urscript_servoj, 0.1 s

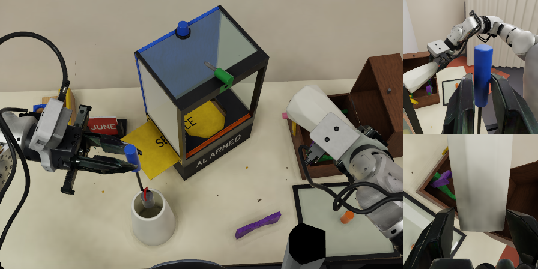R joints -49 -97 27 -26 55 62 17, 312 -272 165, 64 -10 -76, 55 -64 54, 47. L joints -70 73 -25 4 -82 31 -77, 230 72 326, -23 -97 0, -97 23 0, 14. Camera -9 2 875, 44 -4 -90, -5 -100 1
servoj([-0.8584, -1.6899, 0.4753, -0.4477, 0.9549, 1.0783, 0.2895]) # right
rq_move(109) # right
servoj([-1.2294, 1.2703, -0.4421, 0.0708, -1.4277, 0.5445, -1.3366]) # left
rq_move(212) # left

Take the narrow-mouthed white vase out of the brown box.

servoj([-0.8126, -1.7715, 0.5046, -0.5604, 0.8182, 0.9463, 0.2909]) # right
rq_move(246) # right
servoj([-1.2350, 1.2690, -0.4392, 0.0814, -1.4314, 0.5472, -1.3341]) # left
rq_move(255) # left
